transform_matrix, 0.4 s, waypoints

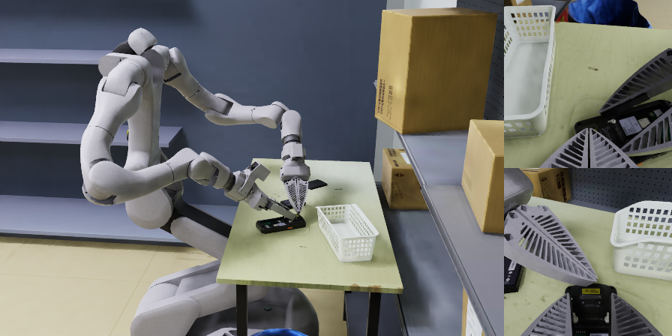R 475 -80 44, 73 38 -57, 46 -89 0, 41. L 508 -55 47, 12 -74 -67, -99 -17 0, 0. Camera 537 -1764 813, -10 93 -34, 99 11 0
right matrix: 0.508 0.457 0.730 0.475 0.259 -0.889 0.377 -0.080 0.822 -0.002 -0.570 0.044; gripper: 0.041
left matrix: 0.115 -0.986 0.124 0.508 -0.655 -0.169 -0.736 -0.055 0.747 0.003 -0.665 0.047; gripper: 0.000

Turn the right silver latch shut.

right matrix: 0.507 0.467 0.725 0.475 0.270 -0.884 0.381 -0.082 0.819 0.003 -0.574 0.036; gripper: 0.010
left matrix: 0.124 -0.984 0.127 0.508 -0.663 -0.178 -0.727 -0.051 0.738 0.006 -0.675 0.041
